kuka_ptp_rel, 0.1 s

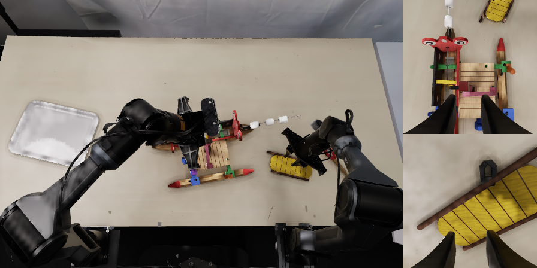R joints -11 98 -48 14 53 31, 249 -299 55, -6 19 -98, -77 -63 -8, 27. L joints -45 91 -86 -15 62 41, 248 -17 262, 18 -48 -86, -98 -17 -11, 20. Camera 7 2 933, 34 -2 -94, 0 -100 2

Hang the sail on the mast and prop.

R: PTP_REL {A1 -2.16, A2 0.41, A3 -0.32, A4 0.47, A5 0.24, A6 1.66}
R: GRIP(27.8)
L: GRIP(20.3)
